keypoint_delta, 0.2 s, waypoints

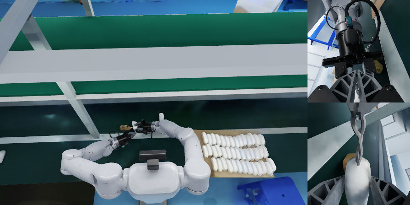R -146 1321 648, -94 30 16, -20 -88 42, 30. L -137 1285 581, 81 19 55, 7 91 -41, 2. Camera 1390, 0 83 55, 100 0 0

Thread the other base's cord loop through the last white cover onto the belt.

R500500500497488506503513494 L500497494499498501499506497
